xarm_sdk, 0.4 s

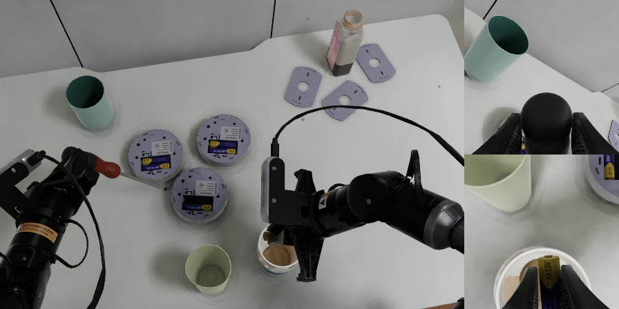R 196 -88 142, 9 50 -86, 98 -21 -2, 12. L 344 198 212, 88 -28 -39, 4 -77 64, 29. Camera 7 18 941, 39 -7 -92, -19 -98 0
right.set_servo_cartesian([196.5, -88.0, 141.7, -178.9, -30.4, 77.0])
right.set_gripper_position(105)
left.set_servo_cartesian([344.3, 198.5, 211.7, 121.7, -41.7, 50.0])
left.set_gripper_position(247)

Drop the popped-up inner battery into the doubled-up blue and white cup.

right.set_servo_cartesian([188.9, -97.5, 135.9, -179.0, -30.8, 76.5])
right.set_gripper_position(0)
left.set_servo_cartesian([344.3, 198.5, 211.7, 121.7, -41.6, 50.0])
left.set_gripper_position(81)
